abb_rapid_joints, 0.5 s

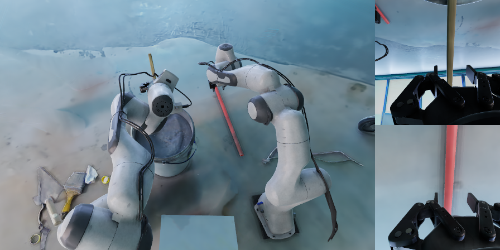R joints 7 48 3 -79 -5 127 5, 725 -263 60, 0 -1 -100, -9 100 -1, 60. L joints 26 -36 -55 -139 5 163 -44, 520 107 438, 80 6 -59, -7 100 1, 59. Camera -203 80 1283, 50 -8 -86, -15 -99 0
T_ROB_R: MoveAbsJ [6.8,48.2,3.4,-78.8,-4.5,127.2,5.4], vmax, fine, tool0;
T_ROB_R: g_MoveTo 60.1;
T_ROB_L: MoveAbsJ [26.2,-36.5,-55.4,-138.7,4.7,162.6,-44.5], vmax, fine, tool0;
T_ROB_L: g_MoveTo 59.3;

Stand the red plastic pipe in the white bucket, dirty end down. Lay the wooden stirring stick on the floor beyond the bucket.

T_ROB_R: MoveAbsJ [6.8,50.6,3.2,-78.3,-4.6,129.0,5.3], vmax, fine, tool0;
T_ROB_R: g_MoveTo 60.2;
T_ROB_L: MoveAbsJ [31.4,-34.2,-59.3,-137.7,6.3,165.4,-45.6], vmax, fine, tool0;
T_ROB_L: g_MoveTo 60.3;
